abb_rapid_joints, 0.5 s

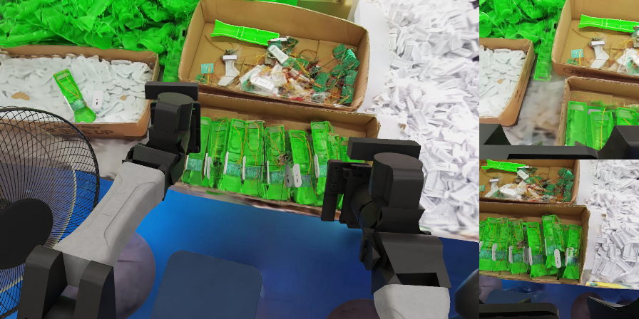R joints 0 72 71 -41 1 0, 335 -203 230, 74 -2 -67, -1 -100 1, 74. L joints -13 108 81 -10 -13 -8, 507 121 133, 81 6 -59, 5 -100 -2, 42. Camera 49 -12 891, 47 1 -88, 5 -100 2
T_ROB_R: MoveAbsJ [-0.1,72.2,71.4,-41.4,0.7,-0.1], vmax, fine, tool0;
T_ROB_R: g_MoveTo 74.0;
T_ROB_L: MoveAbsJ [-12.6,107.8,81.1,-10.3,-13.3,-8.3], vmax, fine, tool0;
T_ROB_L: g_MoveTo 41.8;

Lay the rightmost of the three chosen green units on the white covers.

T_ROB_L: MoveAbsJ [-20.5,100.7,74.8,-8.5,-18.0,-11.7], vmax, fine, tool0;
